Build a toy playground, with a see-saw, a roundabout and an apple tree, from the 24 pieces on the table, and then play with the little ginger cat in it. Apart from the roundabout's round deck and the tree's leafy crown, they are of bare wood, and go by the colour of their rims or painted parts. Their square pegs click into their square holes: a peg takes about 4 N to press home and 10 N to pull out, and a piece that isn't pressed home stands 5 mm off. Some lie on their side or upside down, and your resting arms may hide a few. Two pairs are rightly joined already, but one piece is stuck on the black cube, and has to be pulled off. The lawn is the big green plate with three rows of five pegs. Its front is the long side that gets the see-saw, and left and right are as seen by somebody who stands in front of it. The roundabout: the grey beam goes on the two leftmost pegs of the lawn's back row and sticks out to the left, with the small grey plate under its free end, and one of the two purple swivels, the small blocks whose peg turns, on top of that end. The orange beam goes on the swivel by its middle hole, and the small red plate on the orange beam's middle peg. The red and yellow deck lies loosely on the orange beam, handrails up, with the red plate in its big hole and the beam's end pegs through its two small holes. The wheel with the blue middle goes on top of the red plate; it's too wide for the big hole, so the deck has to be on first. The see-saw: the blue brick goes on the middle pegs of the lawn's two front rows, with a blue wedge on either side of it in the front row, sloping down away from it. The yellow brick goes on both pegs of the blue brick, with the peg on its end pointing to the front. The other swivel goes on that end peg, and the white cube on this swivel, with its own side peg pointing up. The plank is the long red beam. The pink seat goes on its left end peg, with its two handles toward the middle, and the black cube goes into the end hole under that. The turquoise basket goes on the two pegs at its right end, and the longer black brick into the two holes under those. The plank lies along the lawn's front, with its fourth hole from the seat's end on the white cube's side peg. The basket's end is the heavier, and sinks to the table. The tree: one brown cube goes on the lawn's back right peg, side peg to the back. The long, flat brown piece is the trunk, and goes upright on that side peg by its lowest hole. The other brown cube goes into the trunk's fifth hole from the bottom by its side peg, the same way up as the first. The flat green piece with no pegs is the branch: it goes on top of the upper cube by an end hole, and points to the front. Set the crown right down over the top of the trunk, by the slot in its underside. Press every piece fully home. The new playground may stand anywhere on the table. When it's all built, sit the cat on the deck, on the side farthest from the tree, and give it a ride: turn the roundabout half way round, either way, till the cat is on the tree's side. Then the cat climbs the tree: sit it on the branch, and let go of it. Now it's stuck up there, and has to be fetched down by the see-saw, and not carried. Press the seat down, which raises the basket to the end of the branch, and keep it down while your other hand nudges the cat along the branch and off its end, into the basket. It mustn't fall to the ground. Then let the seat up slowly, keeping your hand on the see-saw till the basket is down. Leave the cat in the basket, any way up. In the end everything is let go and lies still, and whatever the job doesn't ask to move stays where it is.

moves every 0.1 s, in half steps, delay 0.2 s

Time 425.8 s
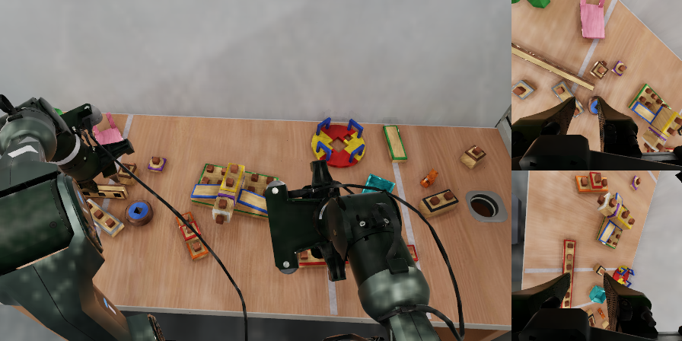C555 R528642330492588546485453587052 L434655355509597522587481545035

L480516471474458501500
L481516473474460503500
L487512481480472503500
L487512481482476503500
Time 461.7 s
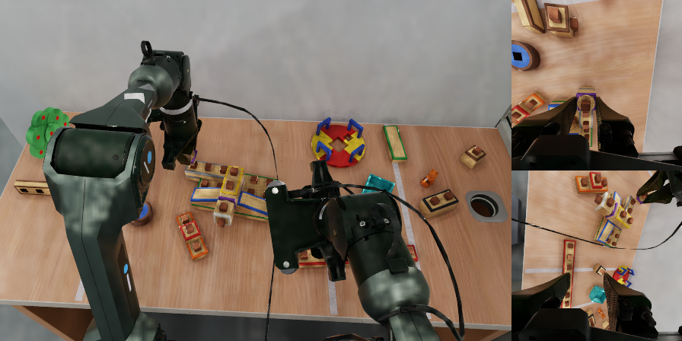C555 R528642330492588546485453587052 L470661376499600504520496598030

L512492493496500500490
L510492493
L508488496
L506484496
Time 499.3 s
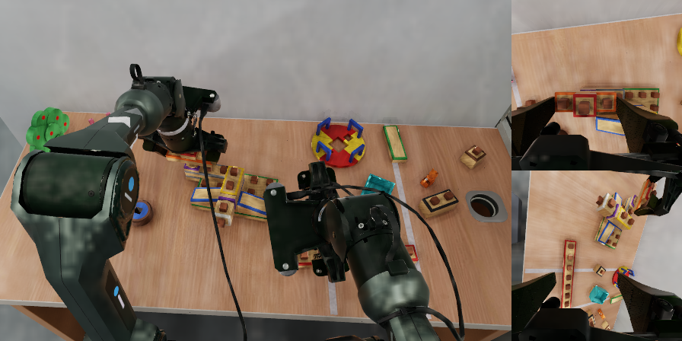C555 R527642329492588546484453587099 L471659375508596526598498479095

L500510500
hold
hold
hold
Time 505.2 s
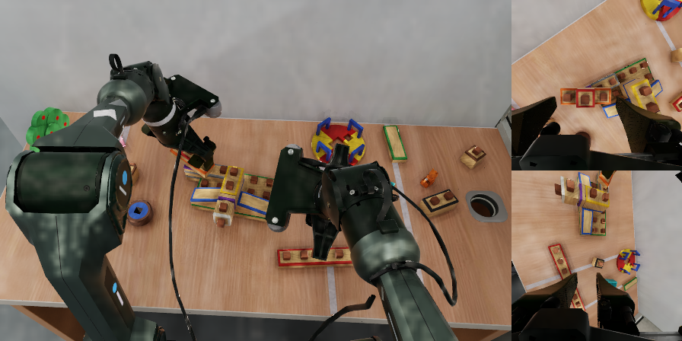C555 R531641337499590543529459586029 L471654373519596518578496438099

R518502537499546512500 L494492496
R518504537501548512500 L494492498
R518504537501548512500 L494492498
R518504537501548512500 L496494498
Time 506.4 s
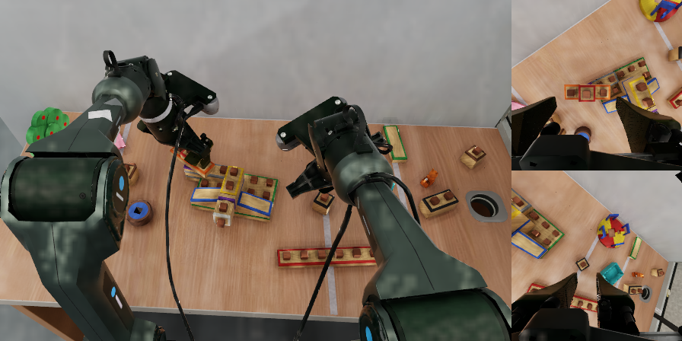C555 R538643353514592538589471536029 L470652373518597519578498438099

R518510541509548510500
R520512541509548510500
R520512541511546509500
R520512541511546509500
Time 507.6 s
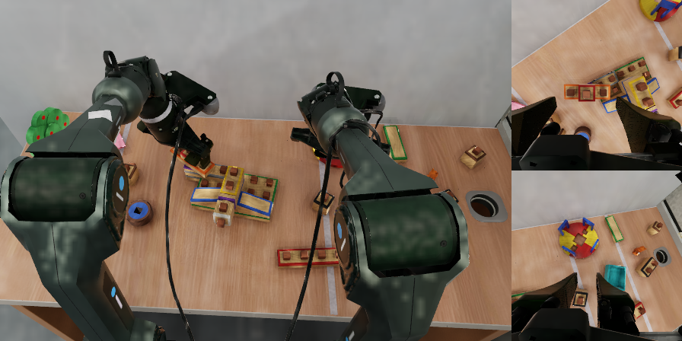C555 R546650370529589534590486458029 L470652373518597519578498438099

R522528541516544507500
R518520531512530505500
R515520527510524503500
R515518525508520504500
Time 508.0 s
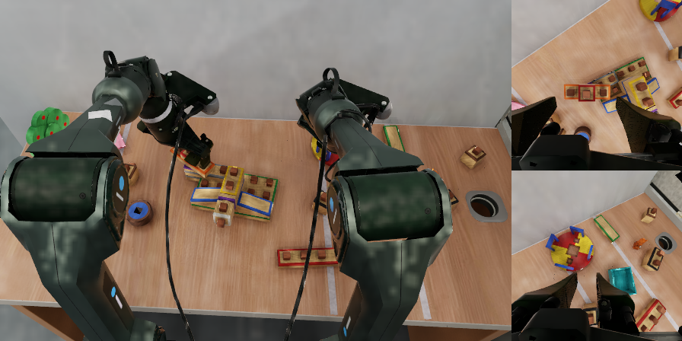C555 R549655375534588532577494436029 L470652373518597519578498438099

R515520525508520504500
R513516519508516502500
R511514515506512500500
R511514515504508500500
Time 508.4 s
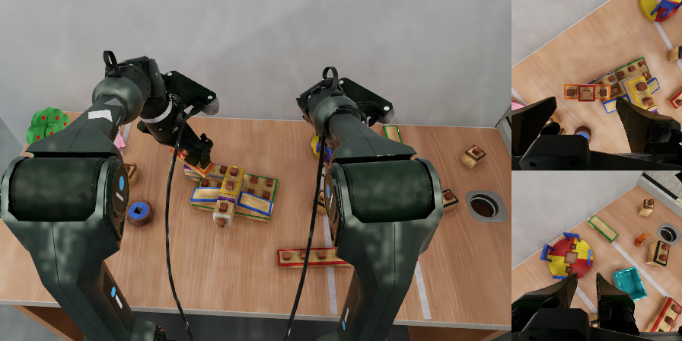C555 R551658378536588532570498428029 L470652373518597519578498438099

R511516515504506500500
R511516515504506500500
R511516513504506500500
R509510510
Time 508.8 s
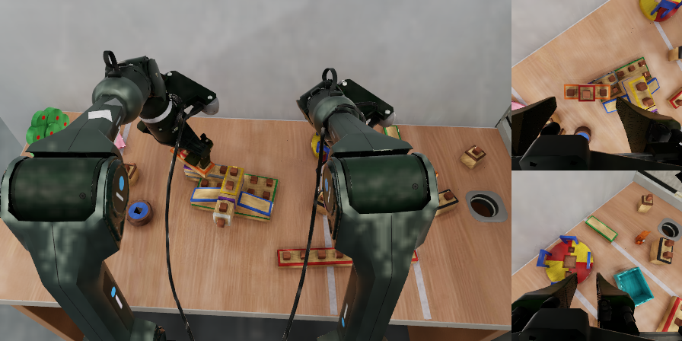C555 R552660379537587532566499425029 L470652373518597519578498438099

R506506508
R504502506
R504502506
R504502506
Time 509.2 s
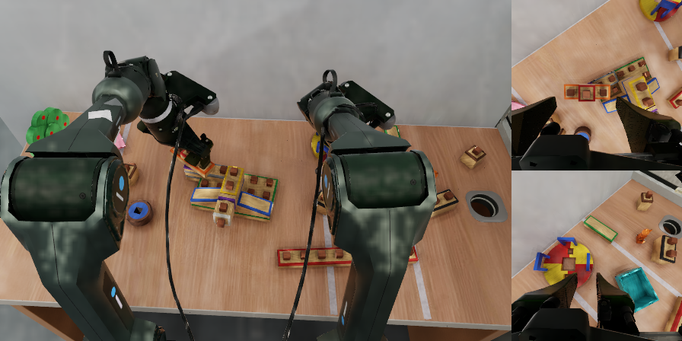C555 R552661380538587532564500423029 L470652373518597519578498438099

R502502506
R502502506
hold
hold
hold
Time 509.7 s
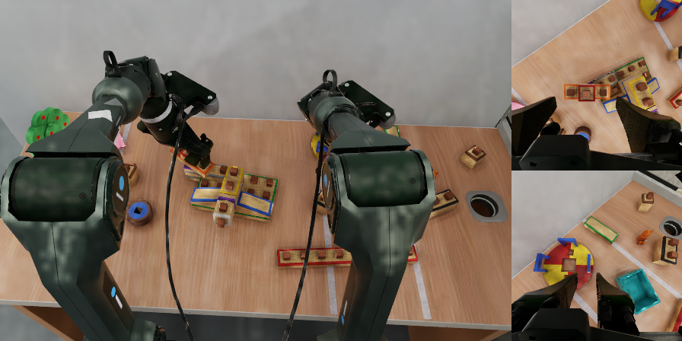C555 R553661380538587532565500424029 L470652373518597519578498438099

hold
R506514504
R510526507
R513528509
R510526507
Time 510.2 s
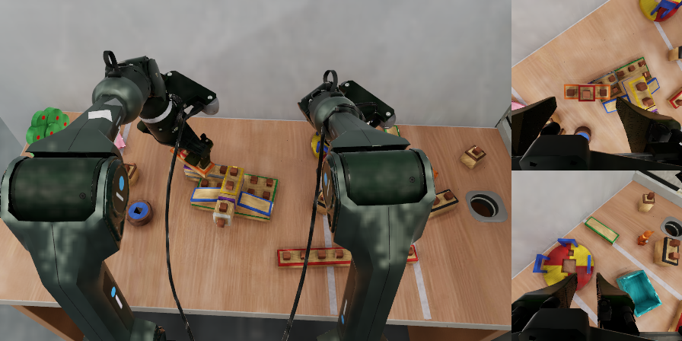C555 R553662381538587532565500424029 L470652373518597519578498438099

R510524505
R508520504
R508518504
R504514502
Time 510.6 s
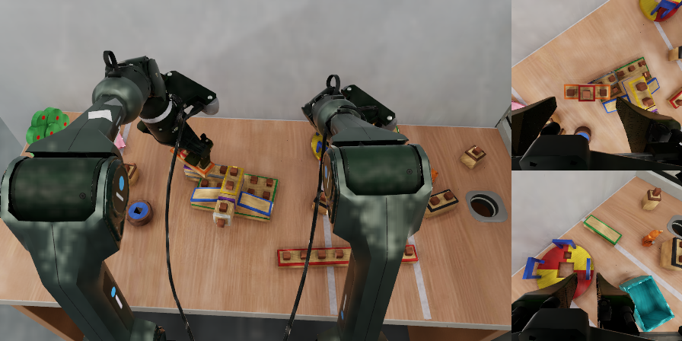C555 R555666383538587532565500424029 L470652373518597519578498438099

R504514502
R506516504
R506514504
R504508502
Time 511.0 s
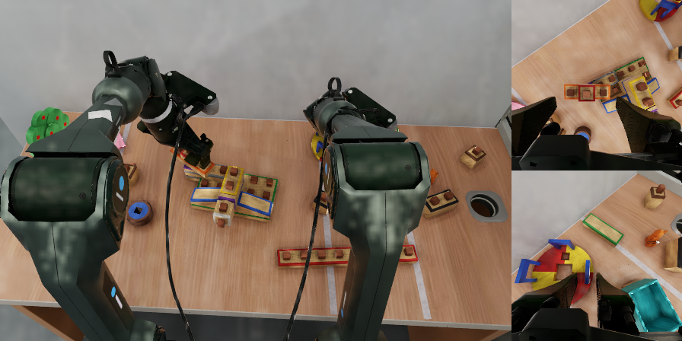C555 R556669383538587532565500424029 L470652373518597519578498438099

hold
R500500500500500500471
R500500500500500500471
R500500500500500500485
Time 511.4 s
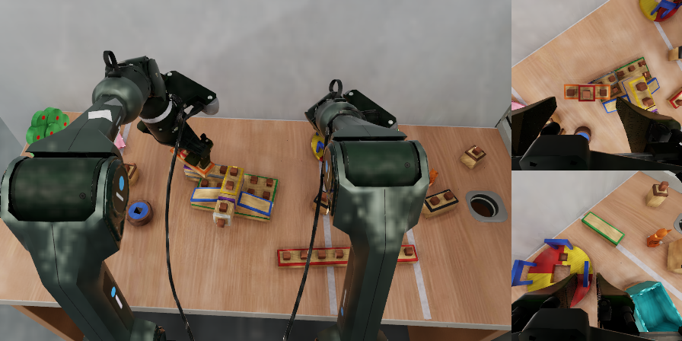C555 R557670384538587532565500424015 L470652373518597519578498438099

R500500500500500500495
R500500500500500500495
R500500500500502500495
hold
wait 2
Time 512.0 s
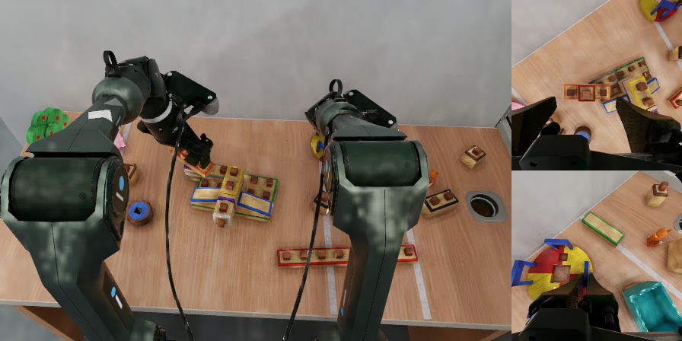C555 R557670384538587532564500423006 L470652373518597519578498438099

hold
R498482498 L493480486502500502500
R498466496 L489462475
R490460499498494500495 L486450453506500504500
R480460501496488502495 L483448437508498506500
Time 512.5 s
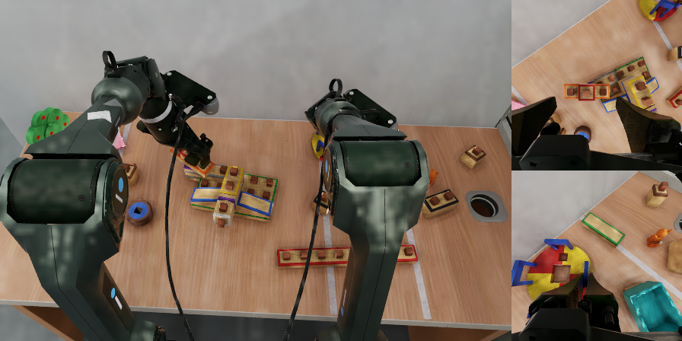C555 R557669384538587532564500423006 L469650372517596521578499438099

R478466503496488502495 L483460439508498506500
R472470505496484502495 L481468435510498507500
R464470508494480502495 L480472429510496507500
R460470508494476502495 L480476427512496507500
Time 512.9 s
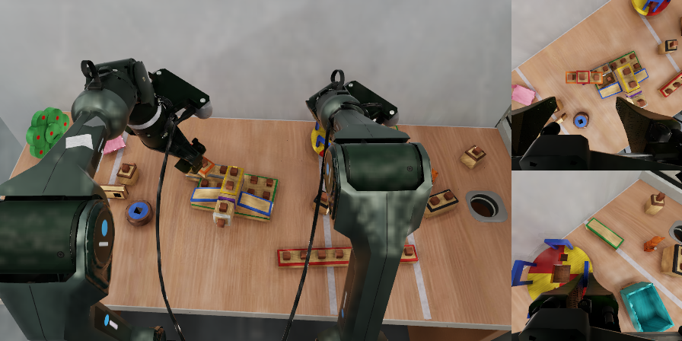C555 R555665385537588532568498427006 L467642362515596526579504438099

R450468509492470504495 L476482427515496509500
R442466509490464505495 L472488423517498511500
R450470509492470504495 L477494443515498511500
R442470509492466504495 L476496459515500511500
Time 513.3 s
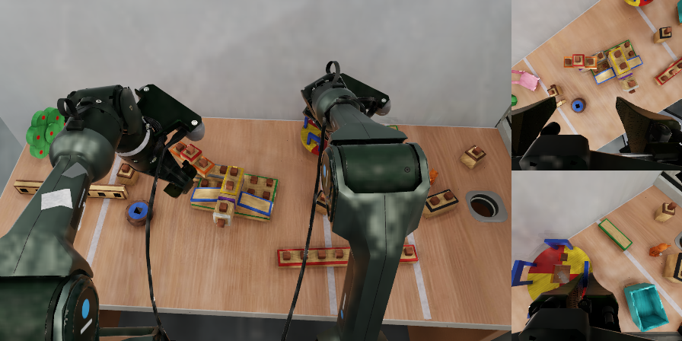C555 R549661386531590532578495438006 L464638348510594532579512440099

R436470509492462506495 L476498471515500511500
R428468510492454506495 L475498487515500511500
R422468510494450506495 L476496499515502513500
R422470508494450506495 L473494527515502513500
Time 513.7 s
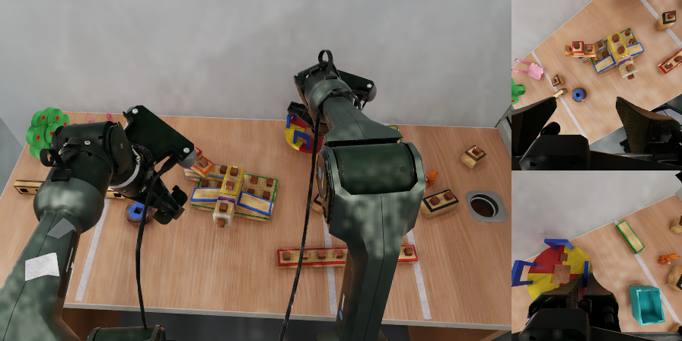C555 R541658388523592532589494455006 L460638340505592538579520442099

R422468506496450506495 L470492548513502513500
R422468504496450508495 L473500557511502511500
R420468504498450508495 L477508561509504510500
R420466502498450508495 L485520549508504508500
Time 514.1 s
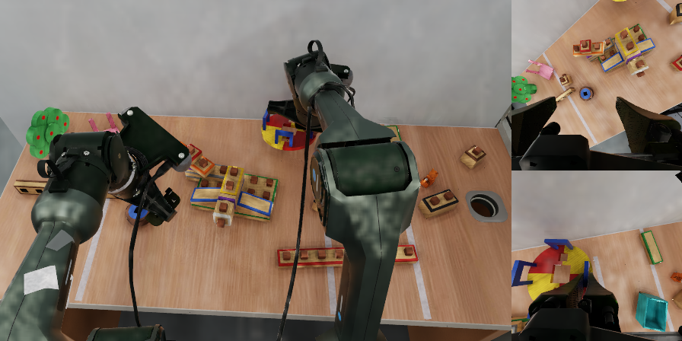C555 R531655390511594533598495480006 L457638344499590543577528442099

R420466502500450508495 L488528537506502506500
R420468500502450508495 L491522522504502504500
R420470498502450508495 L495514514
R420470496504450508495 L497506510
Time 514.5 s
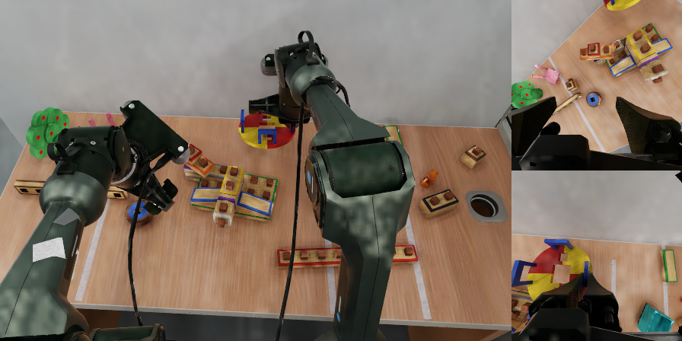C555 R520651391499594534600499507006 L455641350497589546575532442099

R420468496504450508495 L498504508
R420470494506450508495 L496504508
R420470494506450508495 L496504508
R421472492508452508495 L498504506
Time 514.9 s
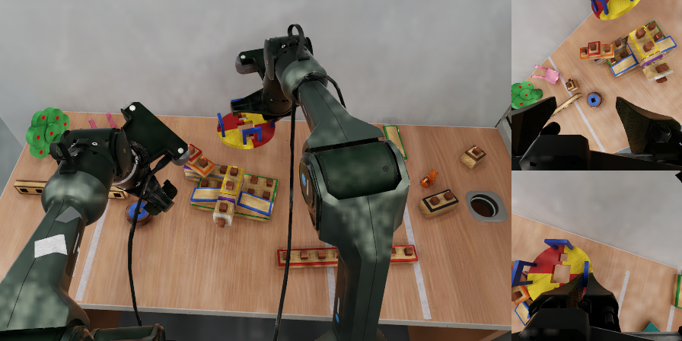C555 R509647391487593533594501533006 L455642350497589546575532442099

R423472492508452508495 L500502504
R425474490509454510495
R429476490509456510495
R441482491508466508495
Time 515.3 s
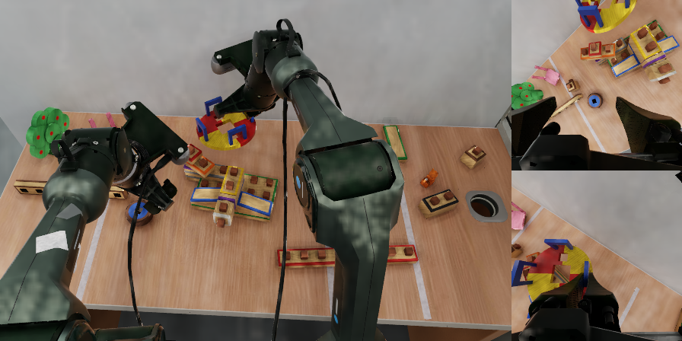C555 R498644391476592532583502556006 L454642351497589546575533442099

R450484493508472508495
R456486492508476508495
R458486496508478508495
R462486498508480508495
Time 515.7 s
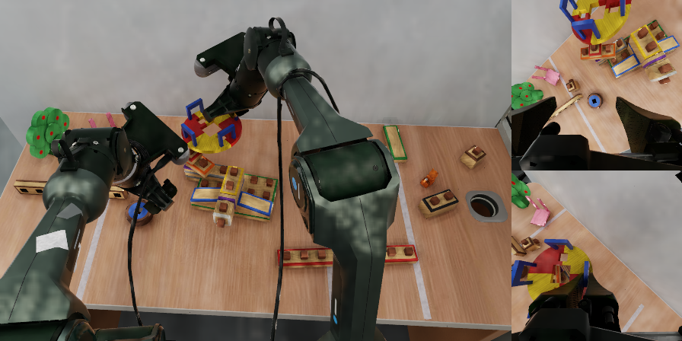C555 R492642389469590531572502569006 L454642351497589546575533442099

R468488500506486506495
R470490500506488506495
R470492500506488506495
R468496498506486508495
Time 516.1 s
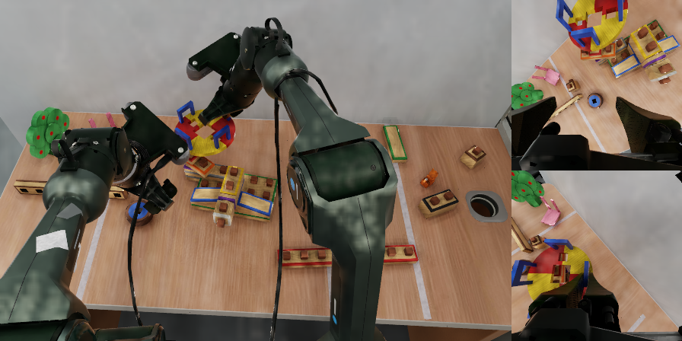C555 R489642389466589530566501575006 L454642351497589546575533442099

R472496497506488508495
R478496499504492506495
R482498497502496506495
R486498497
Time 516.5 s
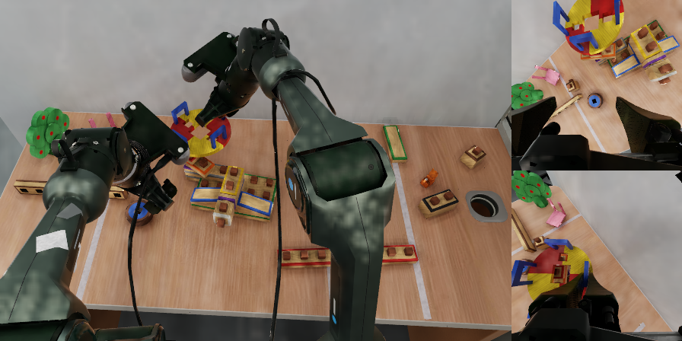C555 R486641389463588530562499578006 L454642351497589546575532442099

R486498497
R488498497
R490498497
R494498496
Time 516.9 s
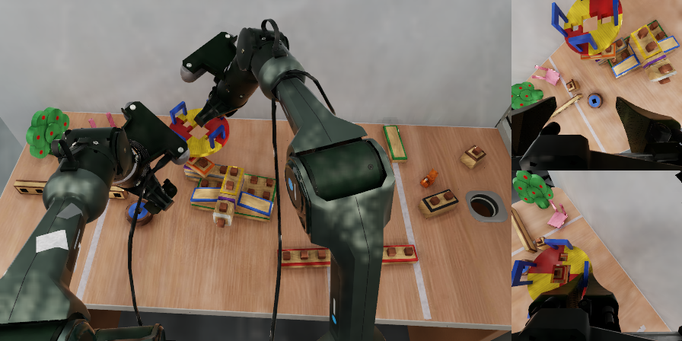C555 R485642389461587530562500579006 L454642351497589546575532442099

R496498498
hold
hold
hold
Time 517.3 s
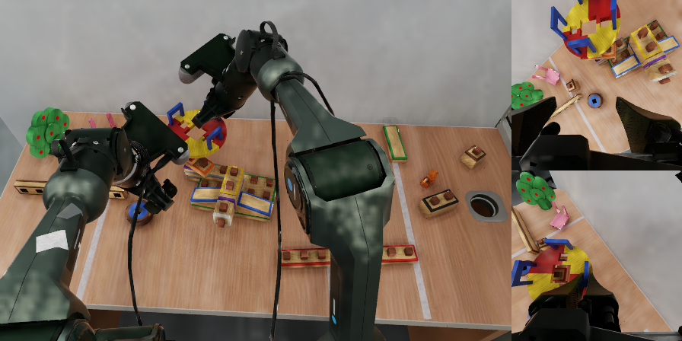C555 R484642389460587530561501579006 L454642351497589546575532442099

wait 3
R493498488
R487500479
R489502481
R489504483
R491504484
R493504488
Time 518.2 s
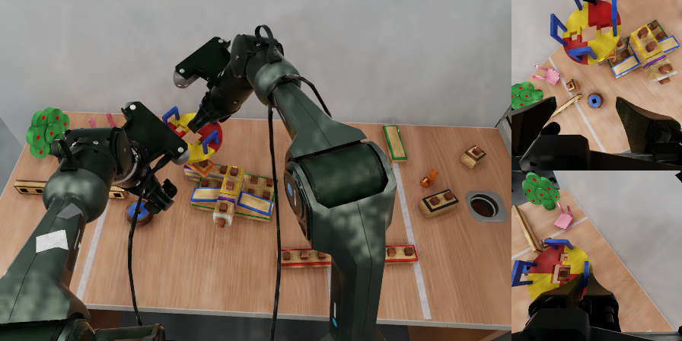C555 R482642385460587530560500580006 L454642351497589546575532442099

R496508494
R500514498
R502514500
R502518502
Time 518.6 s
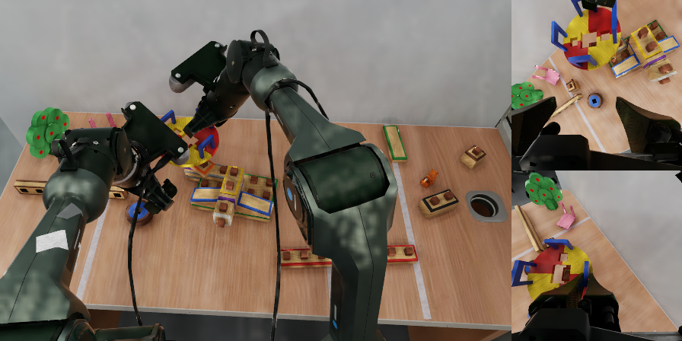C555 R481643384460587530560501580006 L454642351497589546575532442099

R502518502
R502516502
R502512500
R500510500
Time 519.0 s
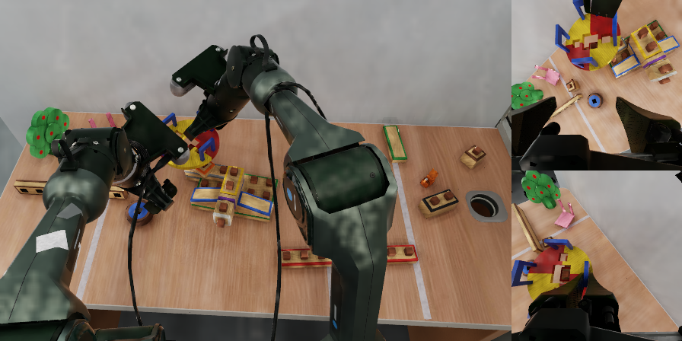C555 R481645384460586531561500579006 L454642351497589546575532442099

R500508500
R500506500
R500506500
R500506500
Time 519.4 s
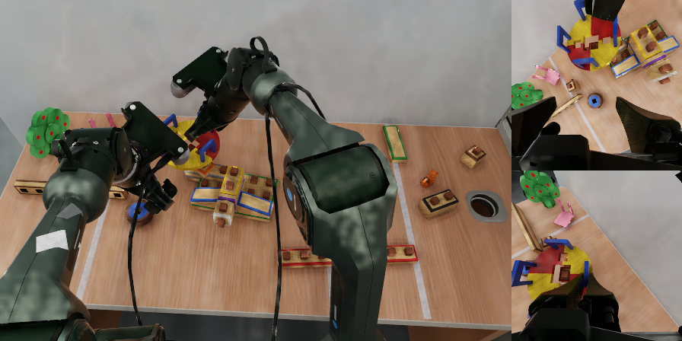C555 R481645384460587531561500579006 L454642351497589546575532442099

R500506500
R500506500
R500504500
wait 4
R502504500
R504508502
R502510502
R502512502
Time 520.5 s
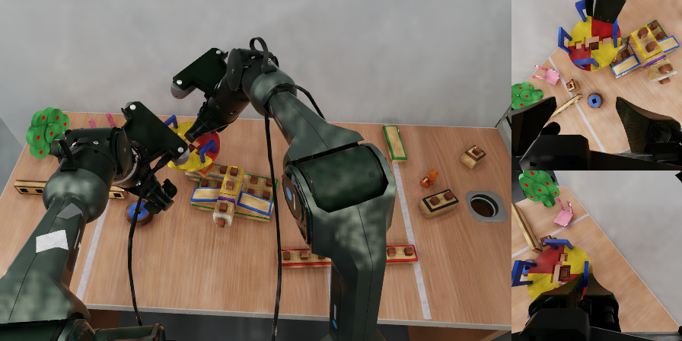C555 R481646384460587530561500579006 L454642351497589546575532442099

R500514502
R500516502
R500518502
R502518502
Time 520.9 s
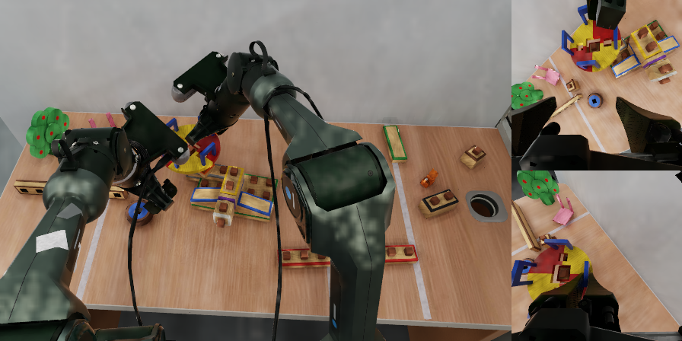C555 R481648384460587530561500579006 L454642351497589546575532442099

R502518502
R500518502
R500514500
R500514500
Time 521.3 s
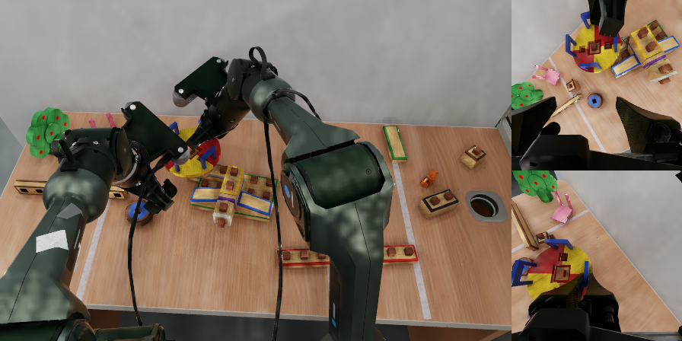C555 R481651384460587530561500579006 L454642351497589546575532442099

R502514502
R502512502
R502506502
hold
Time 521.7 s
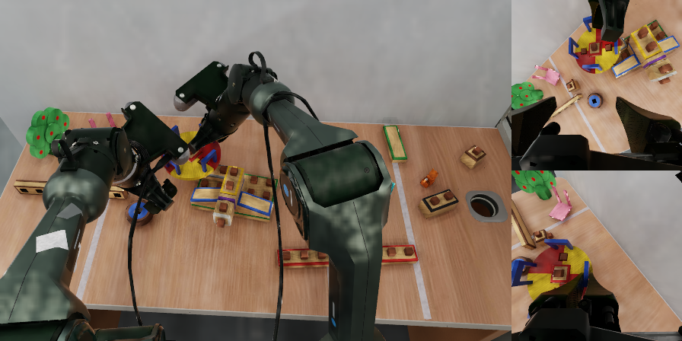C555 R481653384460587530561500579006 L454642351497589546575532442099

hold
hold
R500502500500502500523 L492514498494492494474
R500502500500502500523 L486530497489486489474
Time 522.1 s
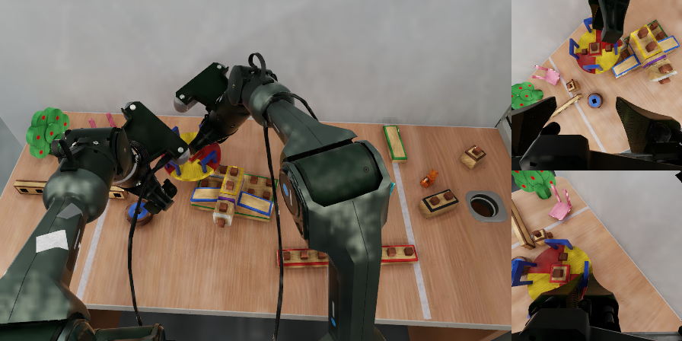C555 R481654384460587530561500579006 L454642351497589546575532442099

R500502500500502500517 L476544491481478483486
L473550487479472477500
R512482491 L473556483477470475500
R521466485 L475554483477470473500
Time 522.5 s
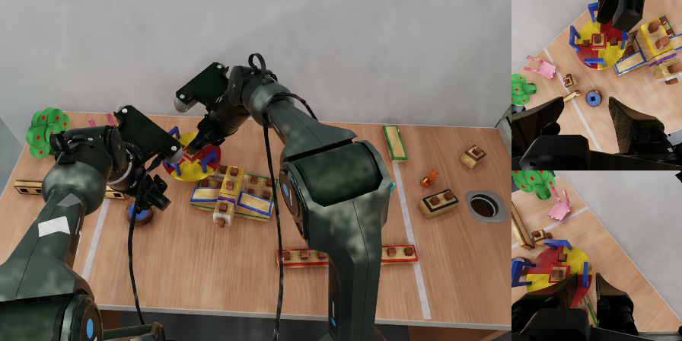C555 R481654384460587531561500579027 L450648350498592539583523449074

R519466483 L487538485483480479500
R523462485 L493534488485484483500
R523466485 L495532490489486485500
R521468485 L494532492489486487500
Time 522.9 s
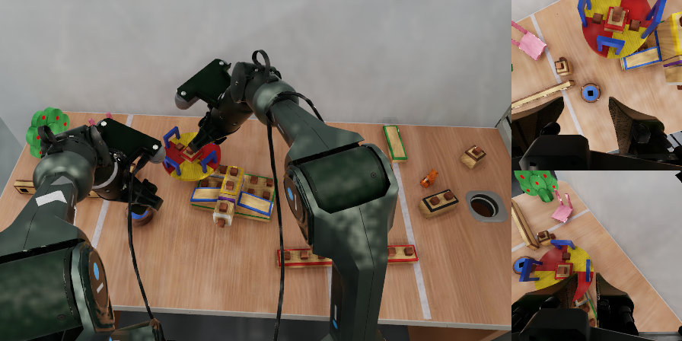C555 R482649383460586531561500579027 L446655349503595530591509460074

R517476489 L498520494493492490500
R514486493 L502518496496496492500
R510492497 L504518498498496494500
R510494497 L502520498498496494500
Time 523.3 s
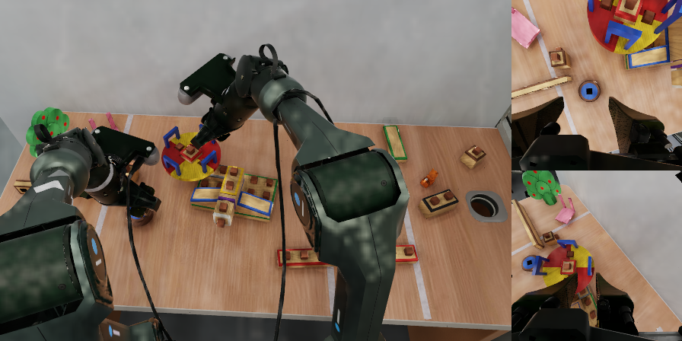C555 R484646381459586530561501579027 L445659348507596525594503465074

R510492499 L502520500498496496500
R508494500 L502518502
R504496500 L502518502500496496500
R502496502 L502514500
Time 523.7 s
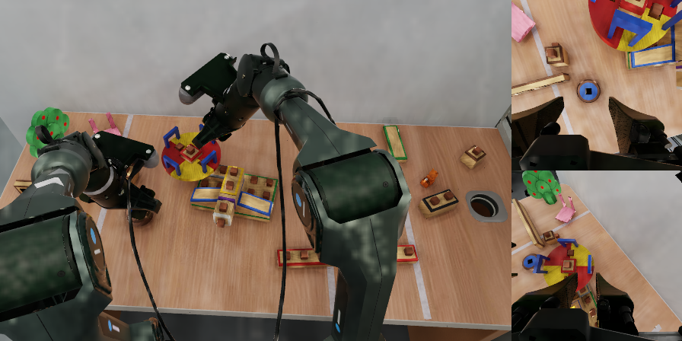C555 R485646380460587530561501579027 L445662348507597524594501467074

L504508500
L504502500
R498496502
R498496502
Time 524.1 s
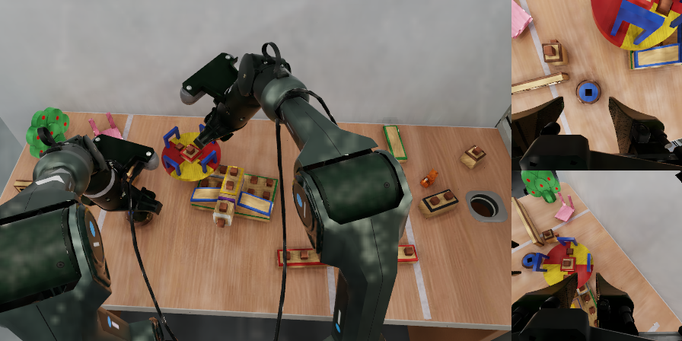C555 R485646380461587530561501579027 L445664348508597524595500468074

hold
hold
hold
hold
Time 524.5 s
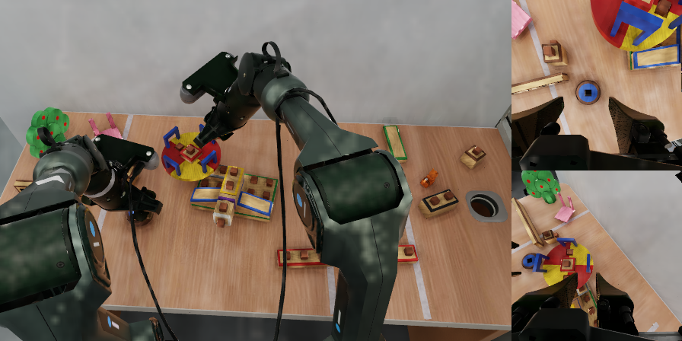C555 R485645381460587530561500579027 L445664348508597524595500469074

hold
hold
L500516504
L502528506
L502530508
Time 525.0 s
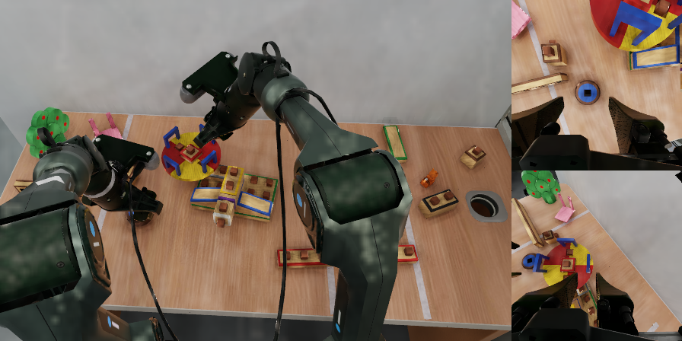C555 R485645381460587530561500579027 L446664348509597524595499469074

L503528510
L503524510
L505520510
L506518508
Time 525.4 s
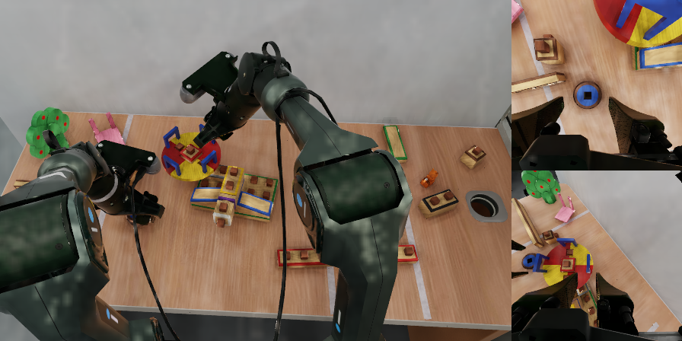C555 R485645381460587530561500579027 L445669349509597524595499470074

L506514506
L506514506
L506516506
L506514508
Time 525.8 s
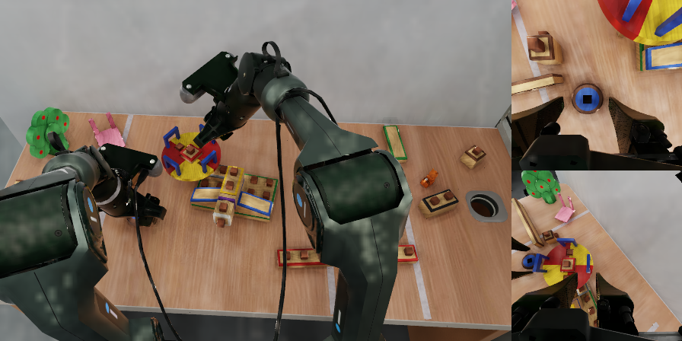C555 R485645381460587530561500579027 L445672349509597524595499470074

L504508506
L504504504
L504500504500502500460
L504500502500502500460
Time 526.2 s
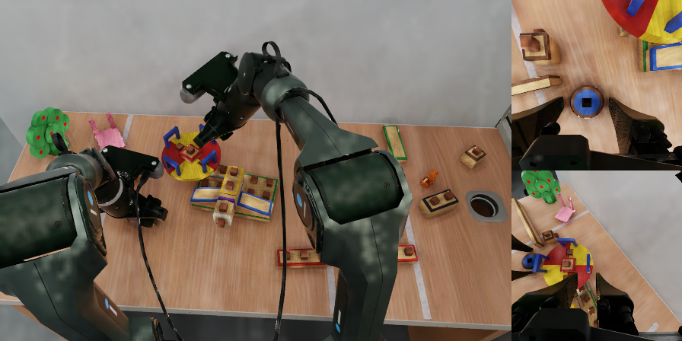C555 R485645381460587530561500579027 L446674350509597524595499470074

L504500502500502500460
L504500502500502500460
L504500502500502500460
L504500502500502500460
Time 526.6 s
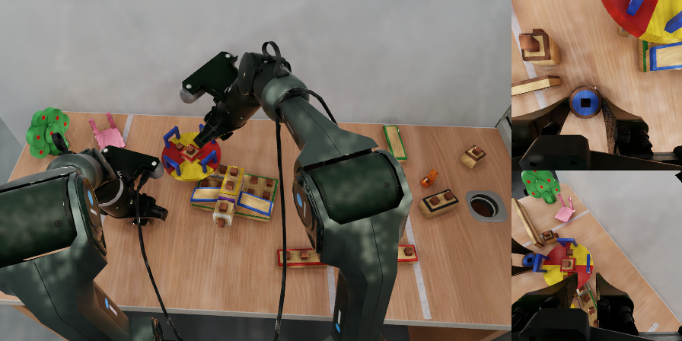C555 R485645381460587530561500579027 L446674350509597524595499470051

hold
hold
hold
hold
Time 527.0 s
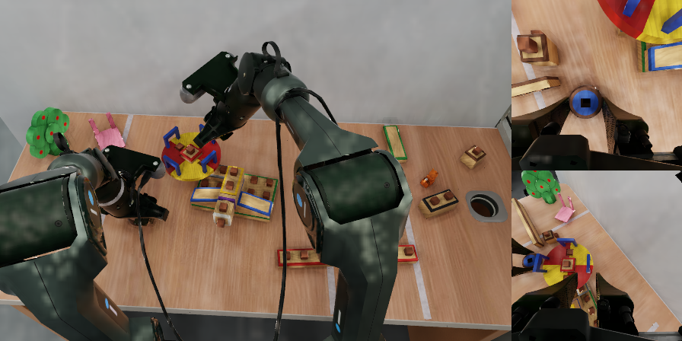C555 R485645381460587530561500579027 L446674350509597524595499469051

R510478491 L500478500
R517454483 L500456500
R529434472 L504446498498504500490
R536424470 L506444494498508502490
R538430470500500500500 L507454490498510504490
R544436464504498496500 L515446489500520508490
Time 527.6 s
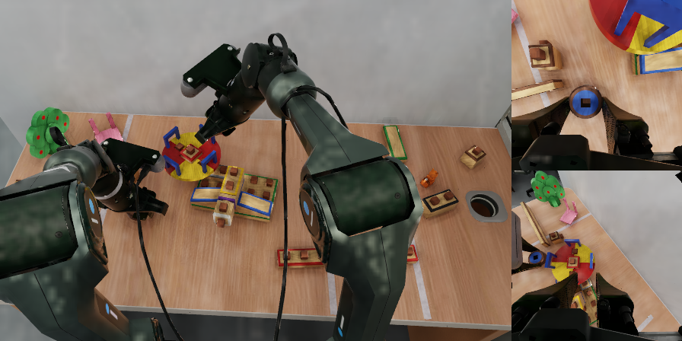C555 R488636377460586530561500580027 L447668351510597524594499467051

R550442457506498492500 L522438491503528510490
R562454453509498485500 L528426499505532512490
R569472450509498482500 L530420502505534514490
R577496450509500480500 L531418512507532512490
